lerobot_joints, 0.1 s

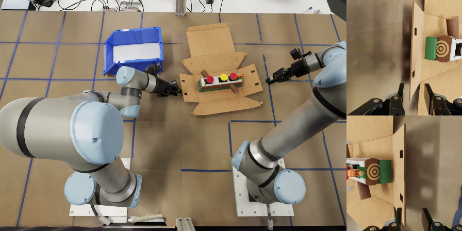R joints 50 -62 100 -91 -61 -59, 508 -456 68, -11 71 -69, 11 -68 -72, 29. L joints -95 -107 -133 -18 48 -20, 435 21 83, 10 -69 -71, 15 -70 70, 30. Camera 28 52 959, 31 -1 -95, 0 -100 1
{"right_j1.pos": 49.9, "right_j2.pos": -61.8, "right_j3.pos": 99.9, "right_j4.pos": -90.6, "right_j5.pos": -61.4, "right_j6.pos": -59.0, "right_grip.pos": 33, "left_j1.pos": -94.7, "left_j2.pos": -106.9, "left_j3.pos": -132.7, "left_j4.pos": -17.6, "left_j5.pos": 47.5, "left_j6.pos": -20.2, "left_grip.pos": 34}

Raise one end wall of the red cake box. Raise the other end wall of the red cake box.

{"right_j1.pos": 49.9, "right_j2.pos": -61.8, "right_j3.pos": 99.9, "right_j4.pos": -90.6, "right_j5.pos": -61.4, "right_j6.pos": -59.0, "right_grip.pos": 34, "left_j1.pos": -93.7, "left_j2.pos": -109.0, "left_j3.pos": -134.0, "left_j4.pos": -14.7, "left_j5.pos": 46.2, "left_j6.pos": -17.0, "left_grip.pos": 34}
